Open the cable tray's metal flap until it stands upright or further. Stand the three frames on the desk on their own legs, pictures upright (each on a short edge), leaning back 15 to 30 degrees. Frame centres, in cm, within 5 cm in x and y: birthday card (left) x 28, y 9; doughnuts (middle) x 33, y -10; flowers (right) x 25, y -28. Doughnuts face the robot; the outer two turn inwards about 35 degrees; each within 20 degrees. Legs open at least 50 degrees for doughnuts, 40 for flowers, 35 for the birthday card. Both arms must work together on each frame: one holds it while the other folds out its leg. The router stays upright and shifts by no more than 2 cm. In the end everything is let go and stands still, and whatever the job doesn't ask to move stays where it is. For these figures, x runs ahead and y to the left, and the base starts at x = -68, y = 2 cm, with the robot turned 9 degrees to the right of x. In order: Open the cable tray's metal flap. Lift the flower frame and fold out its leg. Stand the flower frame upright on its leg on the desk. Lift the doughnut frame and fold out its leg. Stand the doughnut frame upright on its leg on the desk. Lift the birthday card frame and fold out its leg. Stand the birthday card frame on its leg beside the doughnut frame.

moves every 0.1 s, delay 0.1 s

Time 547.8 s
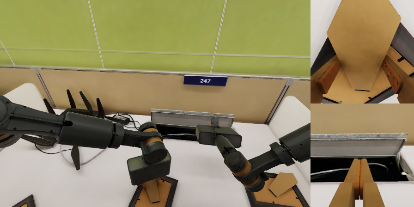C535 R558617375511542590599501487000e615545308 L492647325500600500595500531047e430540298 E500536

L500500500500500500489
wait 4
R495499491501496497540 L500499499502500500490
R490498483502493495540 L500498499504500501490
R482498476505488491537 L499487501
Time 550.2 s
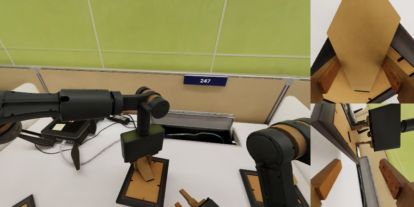C535 R512618297438509578514403522045e553557297 L484625332492599487586513549047e431536297 E500536

R477502477505493493500 L494486506498497502490
R487500490503496497500 L497492504
R496500498e502500501 L500498502
Re505502503
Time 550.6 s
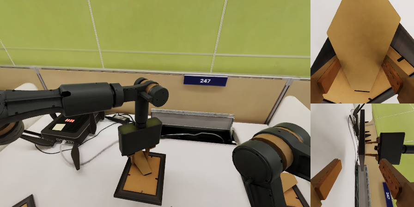C535 R507618291434510574506402518045e546557293 L483621334491598485585515551047e431536296 E500536

hold
hold
hold
R489501510500501501500
R479502521501502503500
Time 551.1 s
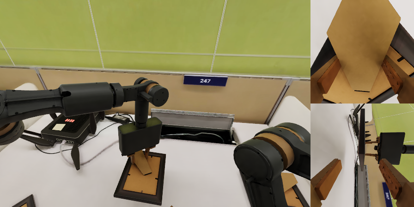C535 R506619292434510574506402519045e547557293 L483621334491598485585515551047e432536296 E500536

R480500524501501502483
R482501522500500500483
R487500516501501501469
R491499511501501501476
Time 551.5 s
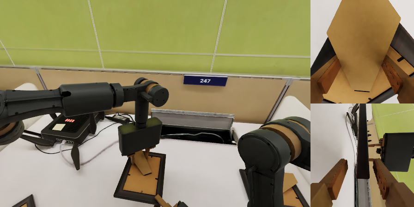C535 R497619302435508575508402517021e548552294 L483621334491598485585515551047e432536296 E500536

R496500505500500500485
R499500501500500500493
R500500500500500500493 L501496499507501502490
R500500500500500500493 L502492500514502505490
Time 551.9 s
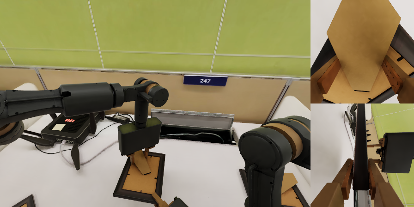C535 R496620303435508575508402518014e548551294 L482621334490599488585515551047e432534296 E500536

L501486499520503509490
L502483498525504510490
L503483497526504511490
L504482496526504511490
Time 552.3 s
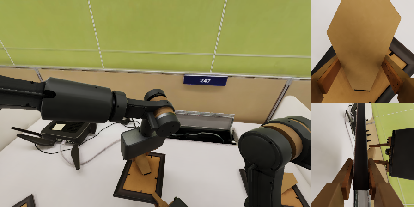C535 R496620303435508575508402517014e548552294 L483616334477595520586510551047e436520288 E500536

L504487495521503509490
L502490496516502507490
L502495497508502503490
L501498500
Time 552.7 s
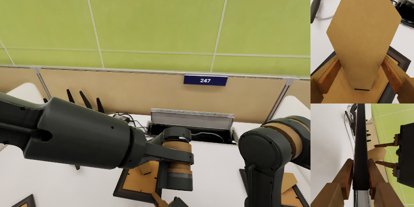C535 R496620303435508575508402517014e548552294 L485611332467582547587507549047e448511276 E500536

hold
hold
hold
L500499500501500500522
L500499500500500500522
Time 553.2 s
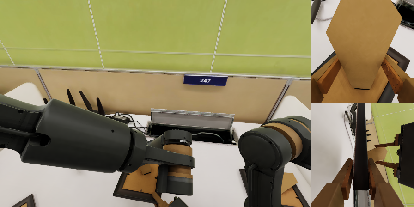C535 R496620303435508575508402518014e548552294 L485611332468582547587506549050e448510275 E500536

L500499500500500500514
hold
L500479500
L500458500
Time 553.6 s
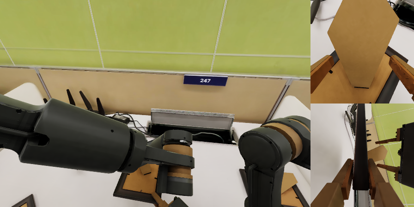C535 R496620303435508575508402518014e549551294 L485608331467582547587507549068e446508275 E500536

R509495499497496505490 L496451500497502500500
R519491498493492510490 L491451498494504500500
R530492498488489513490 L481471495486511499500
R536491497484486517490 L471490491478518498500
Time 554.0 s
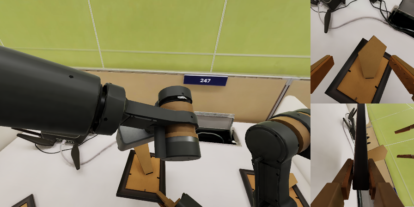C535 R501617302427506568518405527014e553549297 L482591330470586542590511542068e437502275 E500536

R538491500484488514490 L466498489478520498500
R536493500484490511490 L465500490479522497500
R536492499482491510490e544484512 L461503488480523496500e432516524
R538491499481491509490e546480510 L457505486482524495500e430520520
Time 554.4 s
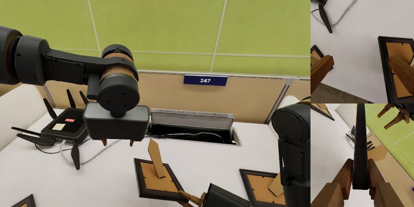C535 R516613300414505551528422556014e569544303 L467590325483597519598517505068e410502285 E500536

R540490501481493507490 L453508484485526494500
R539491500480493504490 L450509484487526493500
R538490501479495503490 L445511483488527493500
R537490501478497502490e533464492 L444514481490528493500
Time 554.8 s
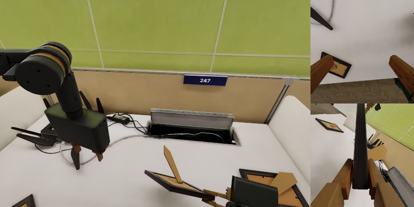C535 R534609300408513536526451583014e586530304 L443594317496600498590503456068e376514288 E500536

R534490501476499500490e529460488 L443517481493528494500
R532490502475501499490 L441518480495529493500
R528491503476503497490 L442520479497529494500
R525492503475504496490 L444522480499529495500
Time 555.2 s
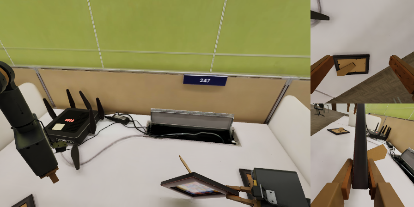C535 R549606300409528529526486596014e594514298 L418602307502600490560491420068e349528281 E500536

R520493503475506495490 L448522481501528496500
R516494504475508494490e492461473 L451523482502527496500
R512495504476510493490e488464471 L454524482503527498500
R510496504478511493490 L457525483505526499500e467522460
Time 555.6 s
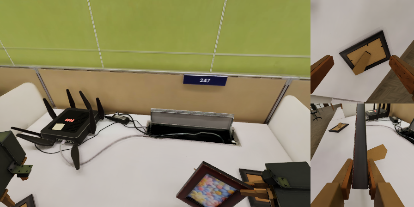C535 R556604302416548525539522589014e590499287 L397612299502600492518492402068e329542265 E500536

R507500504480510493490 L456531482506526500500e468524454
R506503505482510493490 L453536480506525502500
R502506503490506496490 L462536482503515502500
R499509503498502499490 L472535485501505501500
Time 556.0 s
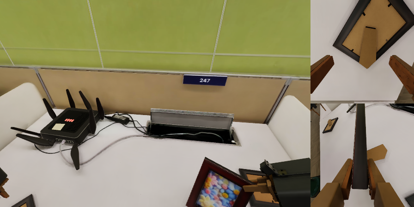C535 R558605303424561522553539575014e582492280 L378626292499600500483500401068e318553248 E500536

R500511502 L482532491
R499511501 L490530493
R499509500 L496517496
R500508500e507504505 L499504497
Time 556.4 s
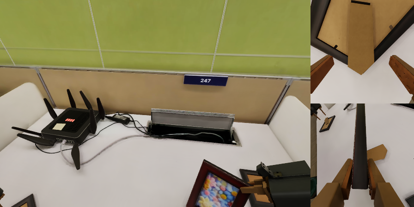C535 R558609303424561523554539575014e582495282 L373637289498600500482500402068e315558240 E500536

R500504500e506501503
hold
hold
hold
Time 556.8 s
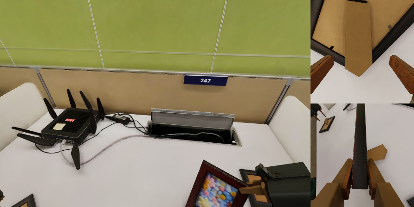C535 R558610304424561523554540574014e583495283 L373638289499600500482500402068e315559240 E500536

R500501500500499500532 L501507503500501498500
R500501500500499500532 L502515506500502497500
R500501500499500500524 L501516502
R500500500500500500512 L500514499
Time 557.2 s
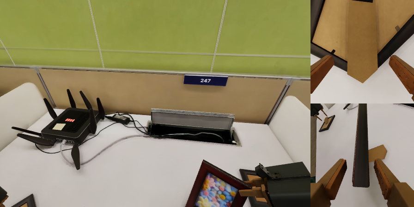C535 R558611304424561522554539575038e584495284 L374642291501600501480501402068e315560240 E500536

R507494497 L500511499
R515488495 L500509499
R520484495 L500506500500500500466
R522482494 L500503500500500500466
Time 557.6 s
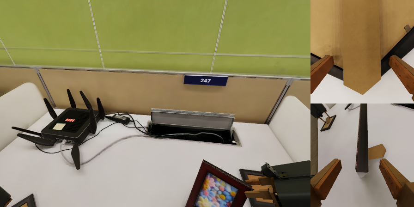C535 R562607302424561522553539576045e585493282 L374646290501600501479501402063e315561240 E500536

R521483495 L500502500500500500476
R518486496 L500501500500500500487
R509493498 L500500500500500500489
R502498501 L500500500500500500489
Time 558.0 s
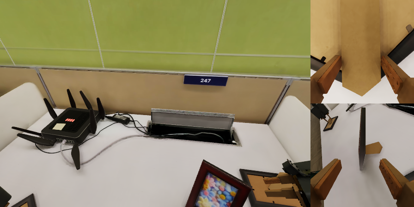C535 R570601300424561522553539575045e589489278 L374647290501600501479501402047e315561240 E500536

R501500500e504498498 L500500499500500500489
Re504498498
hold
hold
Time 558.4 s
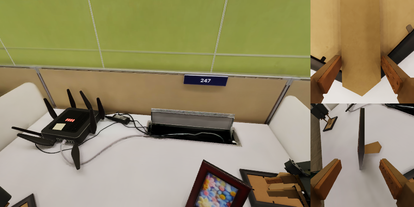C535 R571601300424561522553539575045e591488277 L374647290501600501479501402047e315561241 E500536

hold
R498498501504498500500 L500497500502500506490
R496495501507496499500 L501493500504500512490
R490495502514492499500 L510486500502501507490
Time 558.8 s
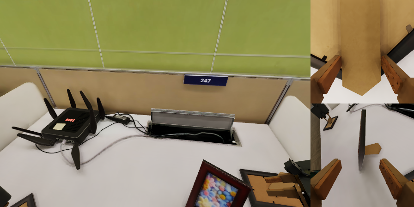C535 R570600300424560523552535578045e591488277 L373646291495600503480502402047e316560243 E500536

R483496504521488500500 L516479501
R479497504522487500500 L525480505500502499490
R477498504523488499500 L535485505499504499490
R473499503524489499500 L539490506499506499490
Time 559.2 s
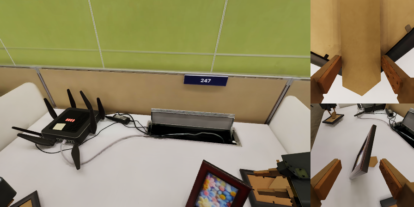C535 R562598302420553527536507593045e593489278 L382639291492600502478501403047e321557254 E500536

R471500503524489500500e512508510 L541492508499507499490
R469501502524490500500e511511513 L544493509498507499490e532479544
R467500501524491500500 L547494510498508499490e537477544
R466502499523492499500 L548492512498508499490
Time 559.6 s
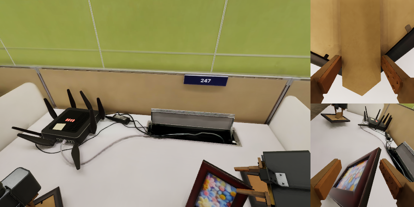C535 R549598304415542532520469593045e595493283 L401636294494600500468498405047e333550272 E500536

R464504499524493499500 L551493513498508498490
R462505497523494498500 L551492516498509498490
R461507495523494498500e488526520 L551491517498509498490
R460508492524495497500e485531520 L552489520498509498490
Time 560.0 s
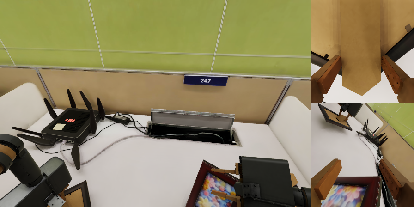C535 R533599303412530537510436576045e588502290 L422632301497600497457496410047e351544288 E500536

R460508492524497496500 L552488522498510498490e550483522
R457510488525497494500 L550485526498510498490e549484518
R457512487525499492500 L547482529498510498490
R457513486523500491500e459532503 L544478531498511497490
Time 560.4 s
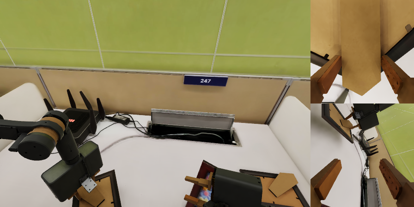C535 R515603300412520544501410544045e575516296 L444627312499600494444495417047e371538297 E500536

R458514484521500490500e460529498 L540476532497513496490
R462513490512500494500 L529478528498509497490
R465512493505500497500 L518482522499505498490
R480506497 L509490511
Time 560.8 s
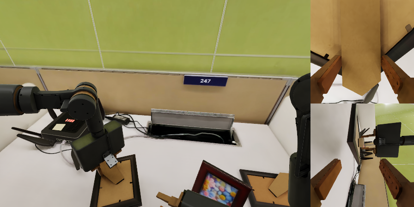C535 R498609295415519549490402520045e560526295 L458617325503599490432495427047e386537301 E500536

R493501498 L503497503
hold
hold
hold
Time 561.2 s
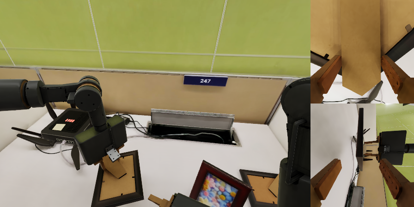C535 R495609294415518550490402519045e556528294 L459616327503599490431495428047e388536301 E500536

hold
R489505507499499502500
R477509514499499504500
R475506515500500502483
R476504514500500500483
R483502510501500500469
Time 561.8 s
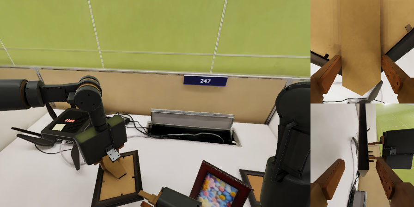C535 R485613300414517549492402520030e555530294 L459615327503599490431495428047e388536301 E500536

R489501506501500501476e501503502
R494501503500500500485e503503503
R499500501500500500493
R500499501500500500493 L501497499504500504490
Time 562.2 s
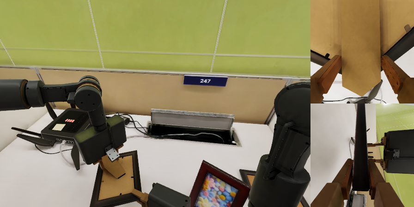C535 R482613302414516549492402519014e555530294 L459616327502599490431494428047e389535301 E500536

R500500500500500500493 L501494499509500508490
L502489500514501511490
L503486499518501514490
L504485497520501516490
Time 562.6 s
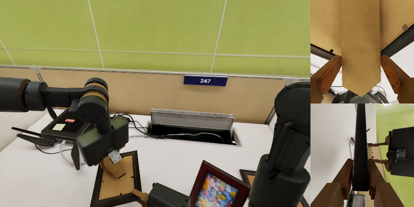C535 R482613302414516549492402519014e555530294 L459611327486598510430497429047e398527299 E500536

L505485496521502517490
L506486495520502516490
L506488495519501515490
L505491496515501512490
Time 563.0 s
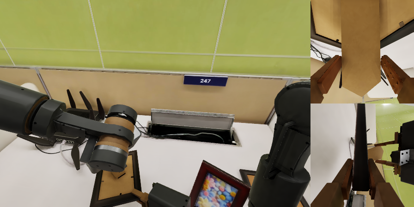C535 R482613302414516549493402519014e555530294 L461606325465587535429500430047e413517294 E500536

L505493496511501509490
L503496498506500504490
L502499499
hold
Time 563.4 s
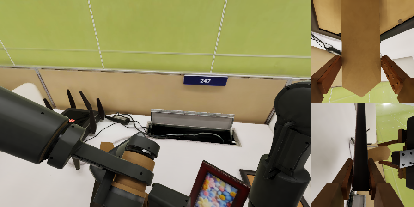C535 R482613302414516549493402519014e555530294 L462604324456577546428501430047e425514290 E500536

hold
L500500500500500500522
L500500500500500500522
L500499501500500500514
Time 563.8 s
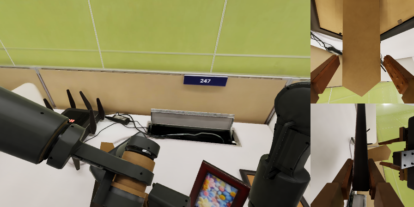C535 R482613302414516549492402519014e555530294 L462604323456577546429502430059e425514290 E500536

hold
L500479500
L500458500
R503494503496505496490 L504451506501501495500
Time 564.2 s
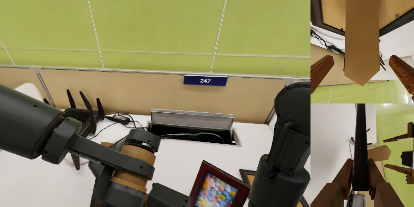C535 R482613302414516549492402519014e556528294 L463598323457577546429502430068e423512289 E500536

R507488506493509492490 L506451510502502491500
R510483509488512491490 L511467517504504481500
R513483512483516490490 L517484522505506471500
R514481514481516493490 L516491521505507470500
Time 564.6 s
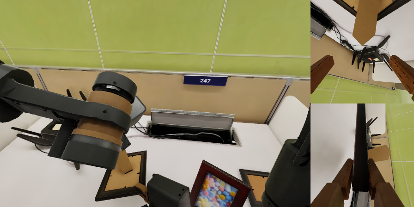C535 R486610305427536558484408536014e560515290 L468581329478582552427522435068e409505287 E500536

R515482515481514495490 L517493519505507470500
R517483517478513498490 L519494515505508471477
R518486517475512501490e553475497 L521494512505508472477
R518486519474511503490e556485501 L521497506504508474486
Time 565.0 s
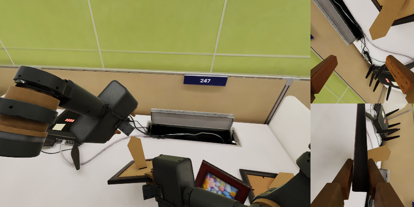C535 R494604311444564552490432572014e579497286 L479577338528575560441563450049e383516292 E500536

R517487520474510505490 L520498501503509476500
R516490520474508507490 L519499495503509479500
R516493519474506508490 L517500491502508482500
R515495519474505508490 L516500488501508484500e481538502
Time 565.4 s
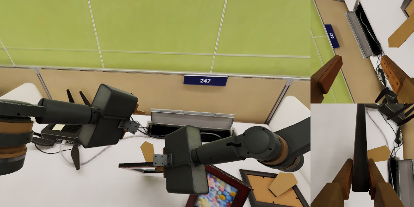C535 R500601317443576532501463593014e597494286 L487575337556559559457581460046e369532295 E500536

R514497517474503508490 L514500486501508485500
R513499515474502509490 L513500484501508486500
R513502515474502509490 L513501482500508487500
R512505515473501510490 L513501478499509487500
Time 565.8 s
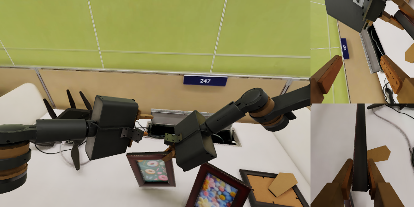C535 R505600323434576501507505600014e606499290 L494574330575542551472590468046e363550295 E500536

R512506516473500510490 L512501475499510487500
R513513516479500507490 L512501471498512487500
R512517516486499505490 L512501468498513487500
R508520512493500503490 L508502475498509491500
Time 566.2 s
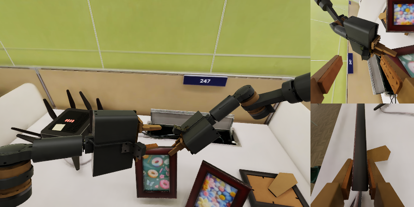C535 R510603329426563475503540592014e607513299 L501573317590525536485594470046e359567293 E500536

R505521507 L505503483498505495500e499513496
R503515502 L502501491499502498500e499503499
R501510501 L500501497
R500506500
